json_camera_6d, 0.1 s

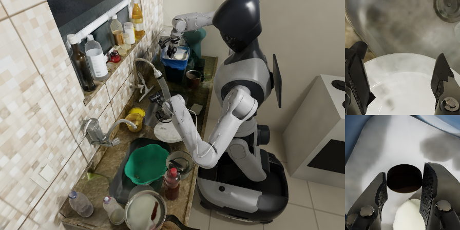R -14 -460 1562, -23 74 63, -37 -67 65, 31. L -75 -3 1267, -34 21 92, 78 -48 40, 54. Camera 1129, 1 -71 -71
{"right": {"position": [-0.014, -0.460, 1.562], "rotation": [-0.901, 0.078, -0.427, -0.365, -0.667, 0.649], "gripper": 0.031}, "left": {"position": [-0.075, -0.003, 1.267], "rotation": [-0.520, -0.854, -0.002, 0.782, -0.477, 0.400], "gripper": 0.054}}

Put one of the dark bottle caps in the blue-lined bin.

{"right": {"position": [-0.014, -0.449, 1.575], "rotation": [-0.909, 0.058, -0.413, -0.342, -0.669, 0.660], "gripper": 0.000}, "left": {"position": [-0.075, -0.024, 1.299], "rotation": [-0.517, -0.856, 0.009, 0.787, -0.471, 0.399], "gripper": 0.059}}
